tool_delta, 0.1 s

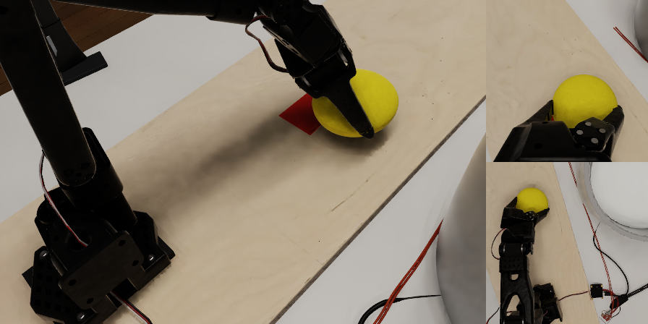R 68 273 321, 48 82 30, 22 22 -95, 66. Camera 312, -9 76 65, 99 11 0

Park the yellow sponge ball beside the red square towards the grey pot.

R509529519494499508486
